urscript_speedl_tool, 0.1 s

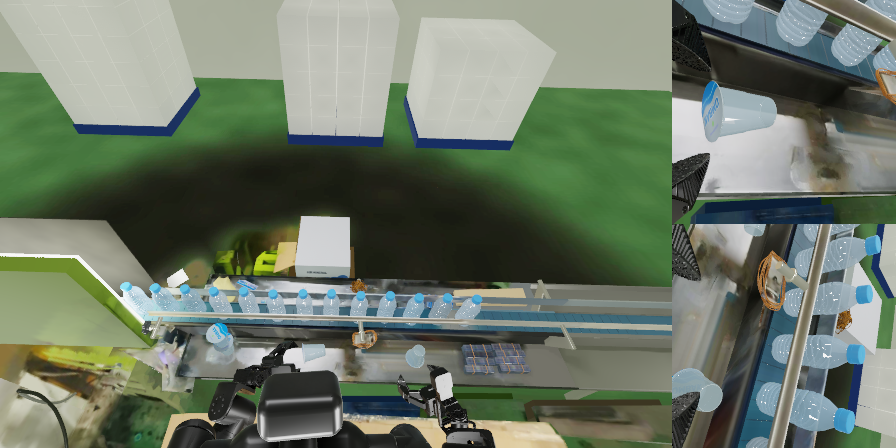R 271 1065 332, -24 59 77, 95 -2 31, 95. L -117 1184 405, 53 69 49, 13 50 -86, 74. Camera 1270, 1 74 68, 100 -2 0

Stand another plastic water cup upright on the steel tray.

speedl(in_tool([0.000, 0.000, 0.000, 0.00, 0.00, 0.00]), a=5) # right
rq_move(0) # right
speedl(in_tool([-0.009, -0.006, -0.006, 0.01, -0.02, -0.04]), a=5) # left
rq_move(58) # left
